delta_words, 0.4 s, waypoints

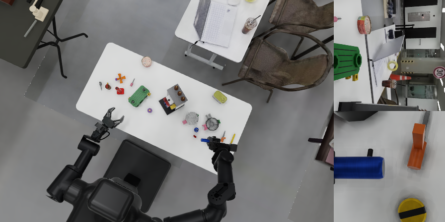R 297 1329 -84, -13 98 13, -14 11 -98, 24. L -321 1264 116, 65 10 75, 75 1 -66, 78. Camera 1383, 0 100 10, 100 0 0

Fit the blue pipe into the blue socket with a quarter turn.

R left 13 up 11 away 5 tipnear 1 cw 9 tipleft 11 close 11 L right 41 up 30 near 37 tipaway 5 cw 14 tipleft 2 close 25
